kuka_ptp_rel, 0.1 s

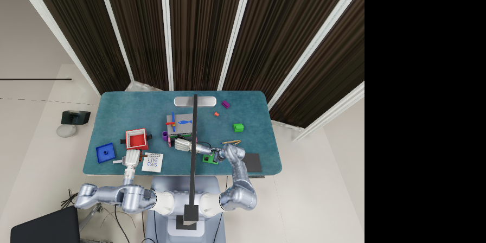R joints 75 -105 -12 -53 -90 61 -53, 438 43 70, 57 6 -82, -10 99 0, 18, tips -19 100 102, -39 117 131, -34 78 77, -48 82 64, -65 81 58. L joints -6 -80 3 -112 85 90 41, 292 296 123, 37 -32 -87, 92 -2 39, 12, tips -6 103 109, 12 111 143, 13 81 72, 32 79 72, 49 80 66. Camera -114 24 1347, 48 1 -88, 2 -100 0

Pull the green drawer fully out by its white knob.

R: GRIP(6.1)
L: PTP_REL {A1 1.19, A2 0.38, A3 -0.81, A4 2.86, A5 0.51, A6 1.84, A7 -2.28}
L: GRIP(0.0)
